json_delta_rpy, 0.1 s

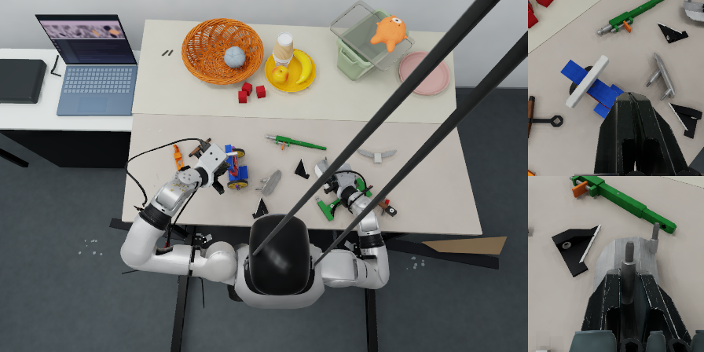R 302 -167 40, 73 47 -50, 51 -86 -5, 8. L 269 139 192, 52 -53 -67, -72 -69 0, 0. Camera -37 39 1046, 31 0 -95, 1 -100 1

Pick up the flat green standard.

{"right": {"position": {"x": 1.1, "y": -1.5, "z": -1.9}, "rotation": {"roll": 0.2, "pitch": -0.3, "yaw": -0.2}, "grip": 0.00}}
